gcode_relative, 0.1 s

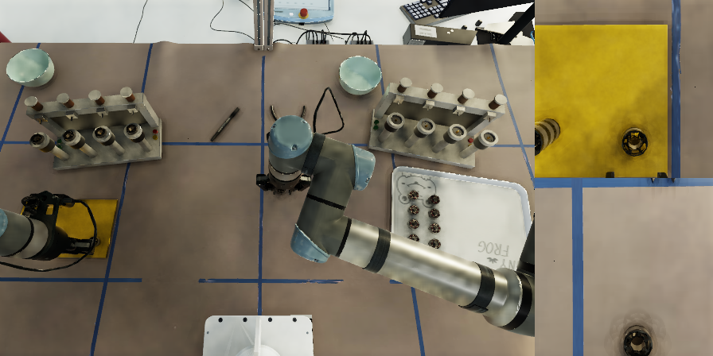R 439 -64 40, 0 0 -100, -2 -100 0, 39. L 278 440 55, 0 0 -100, -1 -100 0, 39. Camera 186 -21 802, 35 0 -93, 0 -100 0

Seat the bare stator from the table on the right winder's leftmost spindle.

T1 G91 G1 X0.1 Y-0.4 Z-2.6 A0.0 B0.0 C0.0 S39.1
T2 G91 G1 X0.0 Y0.0 Z0.0 A0.0 B0.0 C0.0 S39.1
